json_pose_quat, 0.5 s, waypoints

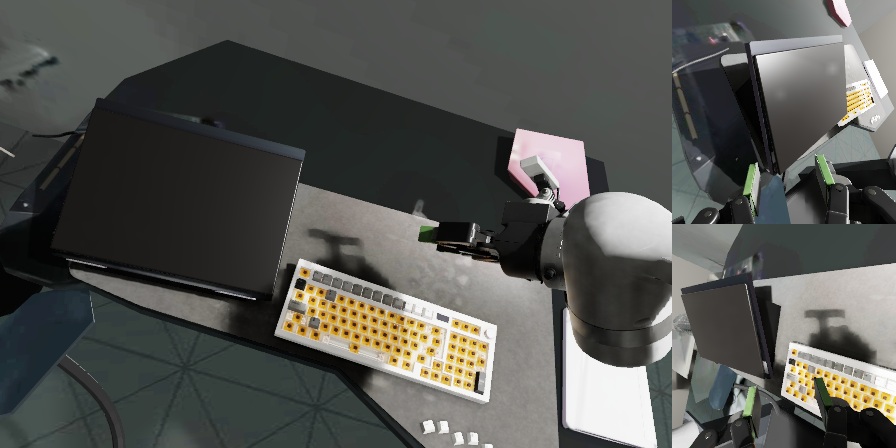R 457 -220 261, 32 66 -68, 31 -75 -58, 55. L 424 429 238, 35 -71 -61, -30 -70 65, 55. Camera 0 3 864, 58 -10 -81, 17 -95 25
{"right": {"position": [0.457, -0.220, 0.261], "rotation": [0.341, -0.911, -0.094, -0.211], "gripper": 0.055}, "left": {"position": [0.424, 0.429, 0.238], "rotation": [0.381, 0.894, -0.071, 0.226], "gripper": 0.055}}

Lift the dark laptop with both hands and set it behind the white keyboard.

{"right": {"position": [0.488, -0.086, 0.142], "rotation": [0.597, -0.768, -0.164, -0.166]}, "left": {"position": [0.457, 0.401, 0.138], "rotation": [0.590, 0.773, -0.120, 0.202]}}
